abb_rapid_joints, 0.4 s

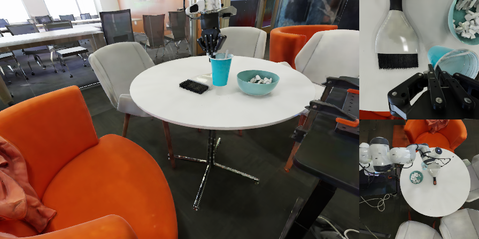R joints -32 41 33 -103 -27 127 -75, 607 -20 150, -15 1 -99, -99 2 15, 9. Camera 186 618 359, 59 -58 -56, -73 -68 -6
MoveAbsJ [-32.2,41.0,33.0,-103.4,-27.2,126.8,-75.5], vmax, fine, tool0;
g_MoveTo 8.8;

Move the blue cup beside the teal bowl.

MoveAbsJ [-34.7,30.8,35.2,-121.6,-25.3,135.3,-70.7], vmax, fine, tool0;
g_MoveTo 0.0;
